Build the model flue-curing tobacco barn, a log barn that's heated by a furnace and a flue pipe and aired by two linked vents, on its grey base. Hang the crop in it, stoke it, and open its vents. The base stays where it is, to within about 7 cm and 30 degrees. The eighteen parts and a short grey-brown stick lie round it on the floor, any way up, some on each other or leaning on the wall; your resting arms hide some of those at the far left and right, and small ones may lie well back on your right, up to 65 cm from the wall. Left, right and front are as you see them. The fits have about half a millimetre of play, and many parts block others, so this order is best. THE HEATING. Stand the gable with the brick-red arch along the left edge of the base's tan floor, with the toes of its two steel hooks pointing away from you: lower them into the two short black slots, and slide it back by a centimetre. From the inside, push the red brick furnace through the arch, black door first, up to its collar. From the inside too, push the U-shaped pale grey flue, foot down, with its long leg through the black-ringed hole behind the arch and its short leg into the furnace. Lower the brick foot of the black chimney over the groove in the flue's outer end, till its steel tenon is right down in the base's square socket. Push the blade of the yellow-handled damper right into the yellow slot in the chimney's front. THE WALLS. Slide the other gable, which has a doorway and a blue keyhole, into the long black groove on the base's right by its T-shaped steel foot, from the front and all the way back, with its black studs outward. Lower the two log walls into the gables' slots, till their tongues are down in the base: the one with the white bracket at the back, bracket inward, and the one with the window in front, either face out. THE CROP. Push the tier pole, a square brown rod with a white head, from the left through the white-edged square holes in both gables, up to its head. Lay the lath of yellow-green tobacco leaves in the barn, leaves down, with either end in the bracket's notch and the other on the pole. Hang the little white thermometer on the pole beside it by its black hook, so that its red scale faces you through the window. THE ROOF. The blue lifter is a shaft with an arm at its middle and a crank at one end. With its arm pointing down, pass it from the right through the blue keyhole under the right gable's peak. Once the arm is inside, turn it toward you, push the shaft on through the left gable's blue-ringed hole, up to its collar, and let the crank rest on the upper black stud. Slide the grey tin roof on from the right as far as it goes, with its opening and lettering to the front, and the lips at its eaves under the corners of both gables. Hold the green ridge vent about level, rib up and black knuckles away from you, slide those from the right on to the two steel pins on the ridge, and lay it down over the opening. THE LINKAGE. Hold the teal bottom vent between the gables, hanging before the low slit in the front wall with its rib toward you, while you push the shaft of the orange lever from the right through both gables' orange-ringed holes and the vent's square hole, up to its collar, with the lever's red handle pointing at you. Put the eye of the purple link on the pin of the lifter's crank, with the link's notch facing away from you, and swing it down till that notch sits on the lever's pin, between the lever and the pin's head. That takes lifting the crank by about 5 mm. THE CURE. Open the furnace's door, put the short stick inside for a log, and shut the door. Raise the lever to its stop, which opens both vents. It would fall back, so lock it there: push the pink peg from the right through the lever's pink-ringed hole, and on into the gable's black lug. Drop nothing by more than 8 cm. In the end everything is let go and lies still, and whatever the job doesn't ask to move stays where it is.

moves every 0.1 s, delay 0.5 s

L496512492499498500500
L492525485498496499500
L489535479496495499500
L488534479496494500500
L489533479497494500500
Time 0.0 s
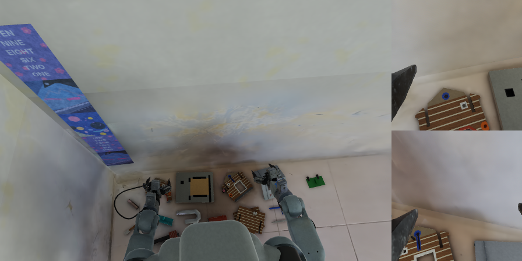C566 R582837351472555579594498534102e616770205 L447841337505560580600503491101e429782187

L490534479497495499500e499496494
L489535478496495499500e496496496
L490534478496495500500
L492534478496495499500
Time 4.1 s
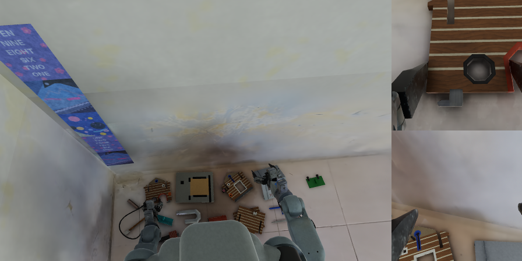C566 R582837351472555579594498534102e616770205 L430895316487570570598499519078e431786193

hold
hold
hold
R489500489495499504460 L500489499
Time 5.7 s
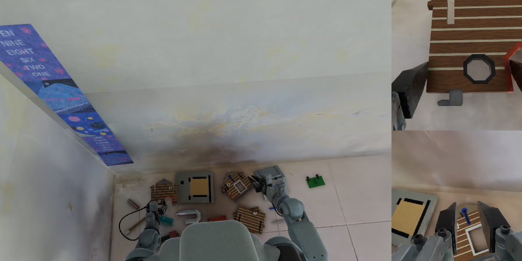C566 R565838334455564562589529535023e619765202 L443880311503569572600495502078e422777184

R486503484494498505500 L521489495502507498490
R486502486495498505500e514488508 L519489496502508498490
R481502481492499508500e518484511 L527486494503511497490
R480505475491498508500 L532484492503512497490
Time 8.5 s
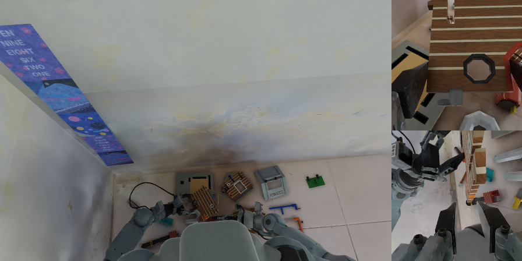C566 R516841283409540514540592496023e635756223 L497853307584543532544480412078e400775212

Re505495511 L502496505
L501498503
L500497502
L500496502
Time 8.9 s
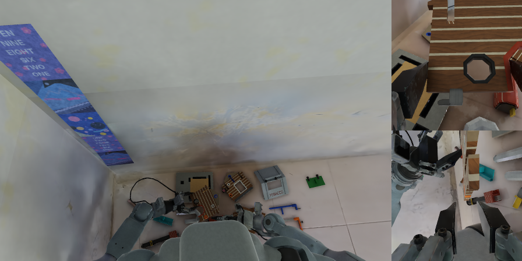C566 R516841283409540513540592496023e636754226 L499852308588540526536480409078e400777216

L500496502
L500496502
L500497502
L500498502
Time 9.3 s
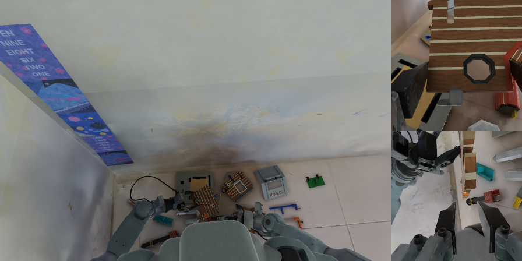C566 R516841283409540513540592496023e637753228 L499852309588540525535481408078e401778217

hold
hold
hold
hold
R491504501
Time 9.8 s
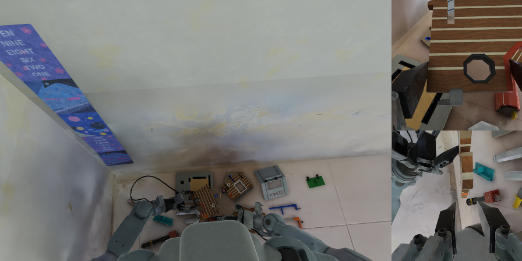C566 R516841283409540513540592496023e637754228 L500851309588539526535481408078e401778217

R482507502
R481507502
R485507502
R487507502
R487507501e495509508
R488506501e497507510
R490505500
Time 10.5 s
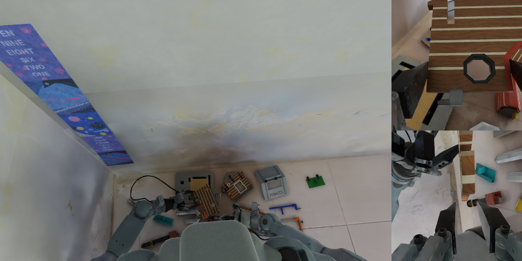C566 R511843284409540513540592496023e634758228 L500851310588539526535481408078e401778218

R491504500
R495503500
R495503500
R494504501e499503507
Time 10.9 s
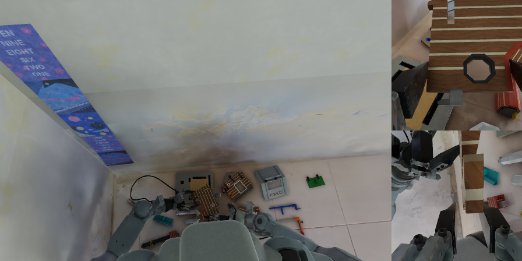C566 R506846285409540513540592496023e632762229 L500851310588539526535481408078e401778218

R493504501e499503509
R494504500
R496503500500500500477
R498501500500501500477
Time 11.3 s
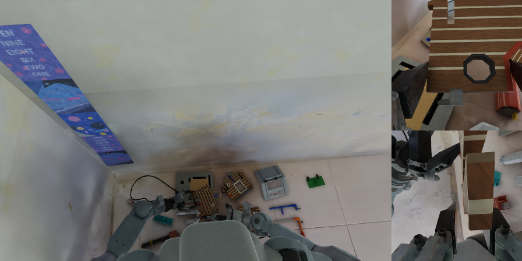C566 R503847285409540513540592496023e630764231 L500851310588539526535481408078e401778218

R500501500500500500487
R500501500500500500493
R500501500500500500493
R500501499500500500493
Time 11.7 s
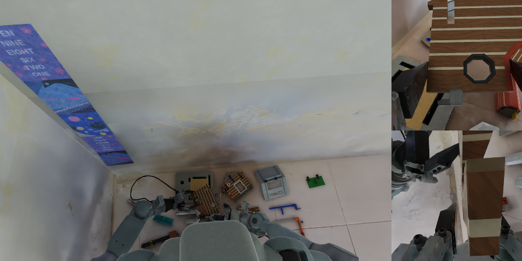C566 R501848285409540513540592496014e630765232 L500851310588539526535481408078e401778218

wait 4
Le510507492
Le521513485
Le527515482
Le531516482
Le535517482
Le539517482
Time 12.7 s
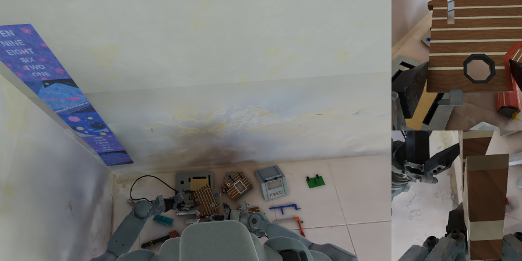C566 R501848285409539514539592496008e629766232 L500851310588539525535481408078e403779216

hold
L498501499
L499501498
L499501499
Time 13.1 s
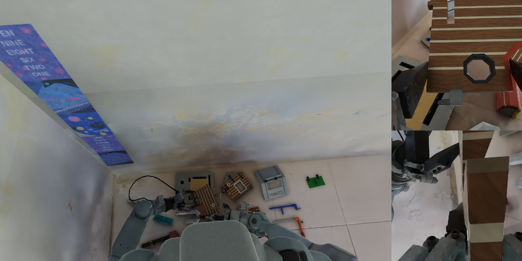C566 R501848285409540514539592496008e629766232 L500851310588539525534482408078e410783212

hold
hold
hold
hold
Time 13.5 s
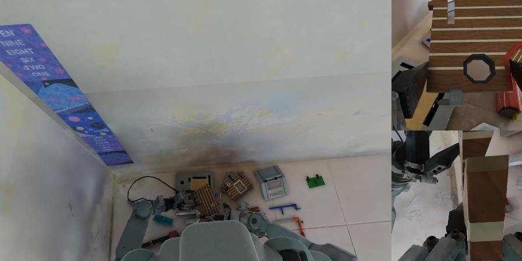C566 R501848285409539514539592496008e629766232 L500851310589539526535481408078e416786209

L499501499500501501514
L499501499500501501511
L499500500500500500509
R499497503 L498503499
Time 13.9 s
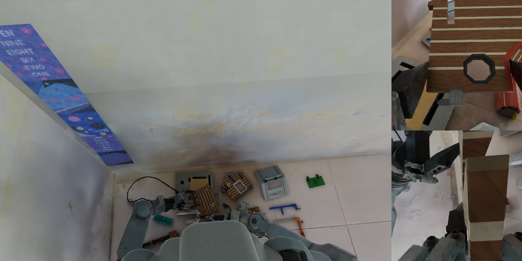C566 R501848285409539513539592496008e629766232 L500851310588539526535481408078e418787208

R499497503 L499503498
R499497503 L499503498
R500498503 L500502498
R500498503 L492499496
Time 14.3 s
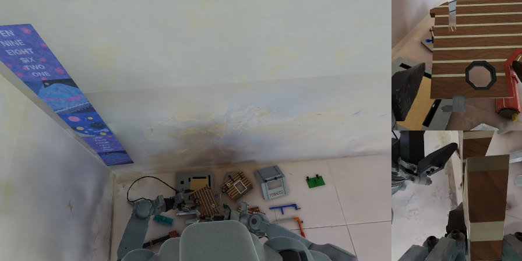C566 R501849284409540513540592496008e629766232 L500850310589539526535481408088e418787208

R500499502 L487495495
L485493497
L492495499
L494496498
L494495498
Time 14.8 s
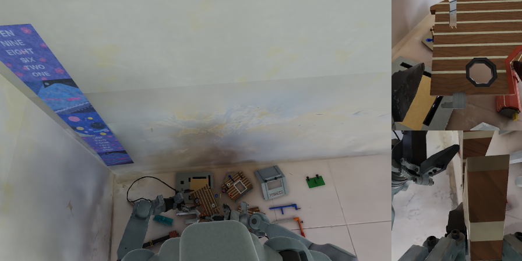C566 R501848285409540513540592496008e629766232 L499850309589539525535481408088e418786208

L492495498
L493495498
L493496498
L494496498
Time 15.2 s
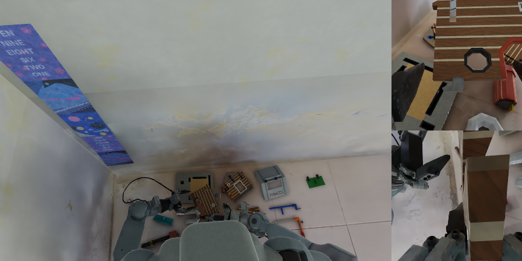C566 R501848285409540513540592496008e629766232 L495849308588539526535481408088e415785206

L495496499
L497497499
hold
hold
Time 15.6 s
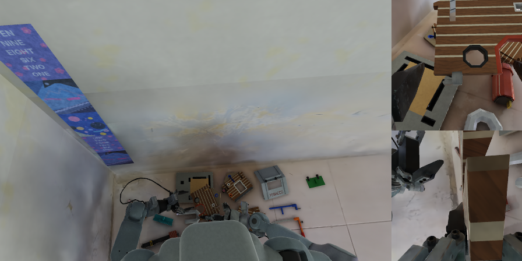C566 R501848285409540513539592496008e629766232 L492847307588539526535481408088e414783205

hold
hold
hold
hold
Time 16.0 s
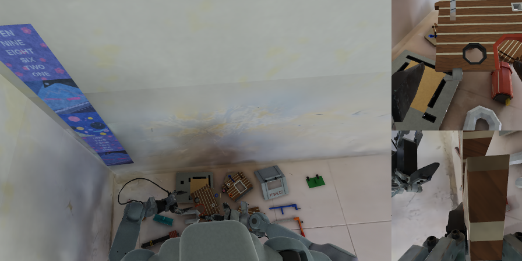C566 R501848285409540513539592496008e629766232 L490847307588539526535481408088e413783205

hold
R496505507503501493493 L488504509496499506500
R493510513505503485493 L476507517493498511500
R492502509504502491493 L483501517497499508500
R491500508504501492493 L483502516496499508500
R493511512505502485493 L476507518492498511500
R491502508504501491493 L483502515496498507500
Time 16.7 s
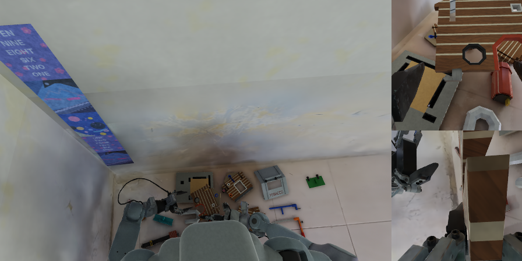C566 R501850286411544515544590497008e629766232 L489848307587543525536478409088e412782206

R490502507503501492493 L484502515497499507500
R494513512505502485493 L476508517492498511500
R491504507503501491493 L482502516496499508500
R490505506503501492493 L483502515496499508500
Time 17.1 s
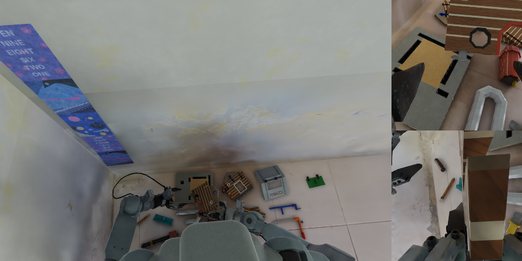C566 R499854292422559521561579501008e627769232 L479850314579557522542476413088e408781211

R493515512505502485493 L477508515492498511500
R491507507503501491493 L482503516496498507500
R491508507503501491493 L495500507
R495519512505502485493 L501503499
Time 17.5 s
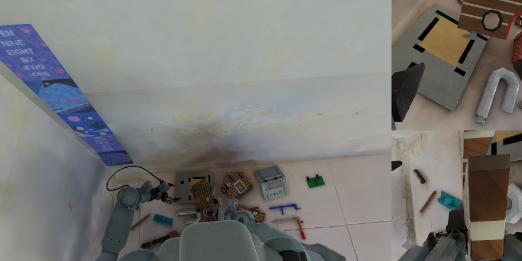C566 R496856296431568526571570503008e621775232 L472851320572567520547475415088e404780218

R488520513505503484493 L501502500
R490523513505503483493
R489526513506502483493
R490528513505502483493
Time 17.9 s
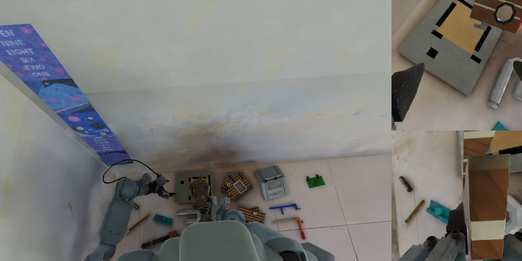C566 R495861301446577532583556505008e612782234 L466853324565574517551474418088e402780223

R492528511504502484493
R494524510504502486493e462512508
R497521507503501488493
R499513502502501493493
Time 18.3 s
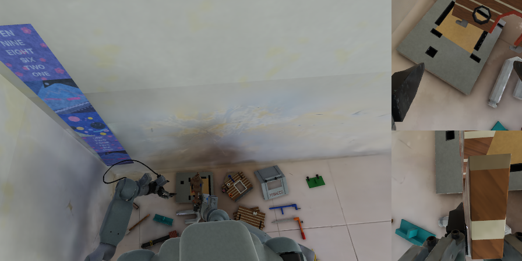C566 R491869308467585542594535505008e597791237 L466853324565574517551474418088e402780223

R500510503502501494493
R499511503502500493493
R497510503501500494493e487502514
R499509503501501495493e491501515
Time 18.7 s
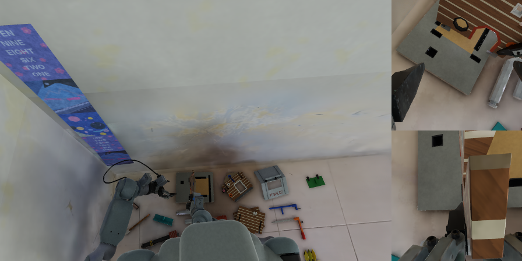C566 R488879312485587547599515503008e582796241 L466853324565574517551474418088e402780223

R500507504502500495493
R499507502501500495493 Le496497502
R500508502501500495493 Le495497502
R500506503502500496493
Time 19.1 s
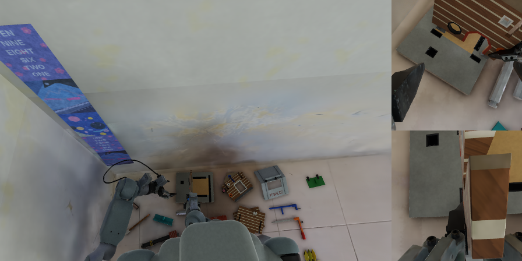C566 R487882314492587549600508502008e576798243 L466853324565574517551474418088e402780224

R501504501e497500509
R501502499e500499508
hold
R502501499
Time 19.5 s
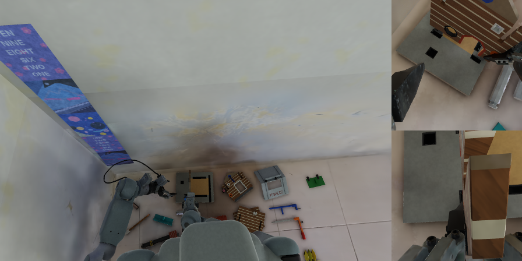C566 R486885316497586551600502501008e572798247 L466854324565574517551474418088e402780224

R502501498
R502501499
hold
hold
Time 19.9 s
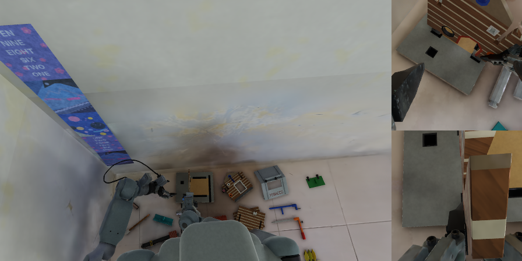C566 R486885316498586552600501501008e571798249 L466854324565574517551474418088e401779224

hold
hold
R500499499
R500498499
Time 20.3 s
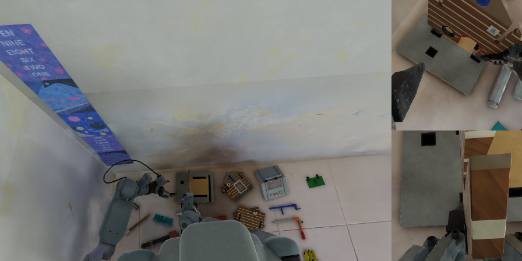C566 R486886316499586552600500501008e571798249 L466854324565574517551474418088e401779224

R500500499
R499503500
R499506500e500499508
R499506500e500499510
R500505501
R500506501
R501505500
R502503500
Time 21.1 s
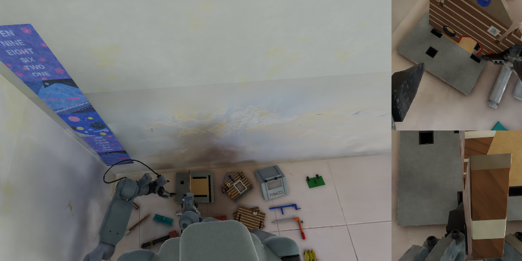C566 R486887315499586551600500501008e571798249 L466854324565574517551474418088e401779224

R502501500
R502501500
R502501500
R502501500
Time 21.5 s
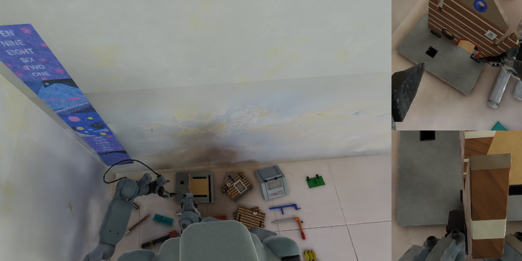C566 R486888316499586552600500502008e571798251 L466854324565574517551474418088e401779224

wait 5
R501502500
R501503500
R501504500
R501504500
R501502502
R501501504e500498511
R501500506e500498514
R501499508
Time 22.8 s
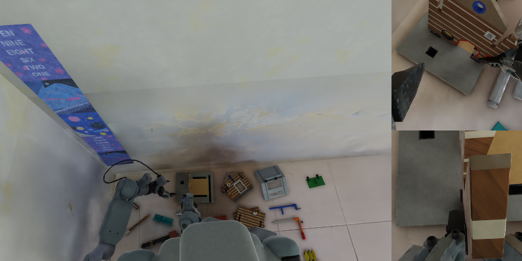C566 R486889316499586552600501502008e570798252 L466854324565574517551474418088e401779224

R501498509
R501498509
R501498508
R501498507
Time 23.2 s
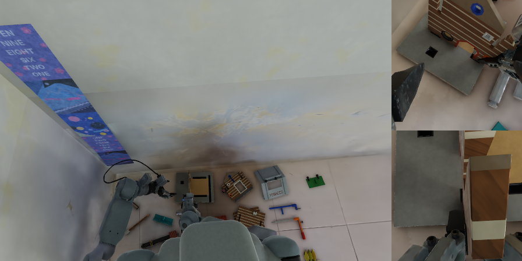C566 R486890316499586551600501502008e570798253 L466854324565574517551474418088e401779224

R501498506
R501498506
R501498506
R501498506
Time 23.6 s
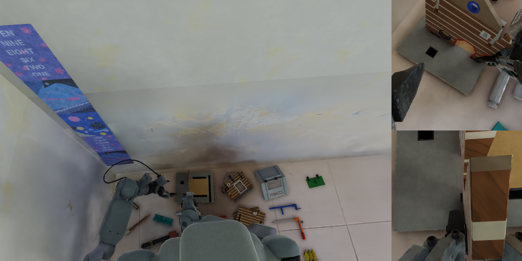C566 R486890317499586551600500502008e571797255 L466854324565574517551474418088e401779224

R501498506
R501498506
R501498506
R501498506
R501498506
R501498506
R501498506
R501498506
R501498506500501500493
R501498506
R501498505
R501499504
R501499504
R501498504
R501498503
R501499503
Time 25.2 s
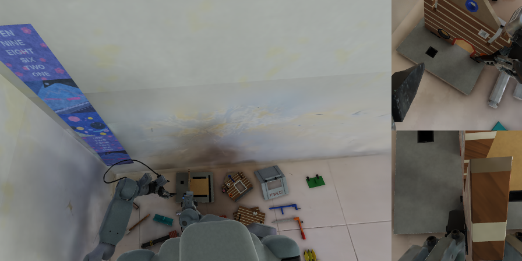C566 R486890318499586551600500502008e570797256 L466854324565574517551474418088e401779224

R501499503
R501498503
R501498503
R501499503
R501499503
R501498503
R501498503500500500515
R501499503500500500515
R501499503501501500512
R497498500
R495499498
R495499498
R496499498
R498500498
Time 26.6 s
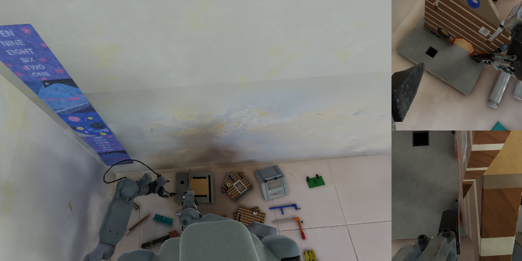C566 R487890320500586551600499500021e571797256 L466854324565574517551474418088e401779224

R498500499
hold
hold
hold
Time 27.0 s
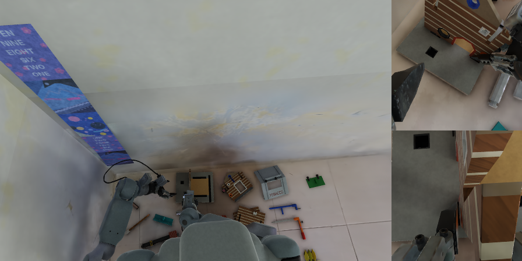C566 R487890320500586551600500500022e570797256 L466854324565574517551474418088e401779224

hold
R500500500500500500478
R500500500500500500478
R500500500500500500487
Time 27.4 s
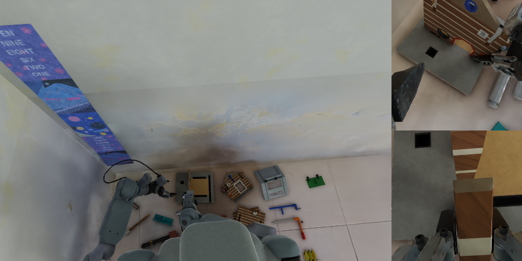C566 R486890319500586551600500501022e570797256 L466854324565574517551474418088e401779224

R502500500500500499493
R502500500500500499493
R502500500500500500493
R502500501
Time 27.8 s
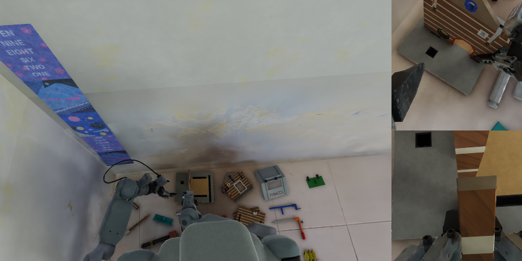C566 R486890319499586551600501501008e570797256 L466854324565574517551474418088e401779224

R502500501
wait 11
R501500502
R500499504
R500499504
R500499503
R500499503
R500499503
R500499503
R500499503
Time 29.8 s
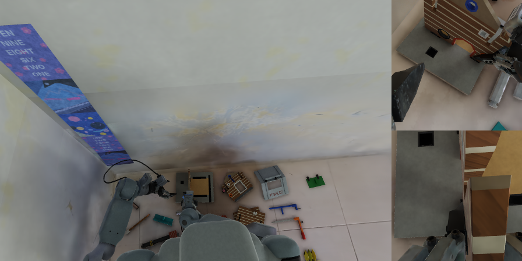C566 R486890319499586551600500501008e570797256 L466854324565574517551474418088e401779224

R500499502
R500499502
R500499502
R500499502
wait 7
R500499501501500500515
R500499501501500500515
R500501499500500501512
R498503492
R497503493
R497501495
R498501497
R499501498
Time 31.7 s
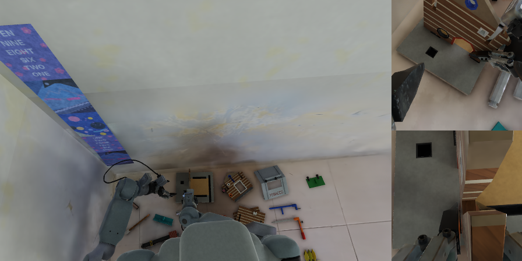C566 R487889322500585553600500500021e570797257 L466854324565574517551474418088e401779224

hold
hold
hold
R500490493
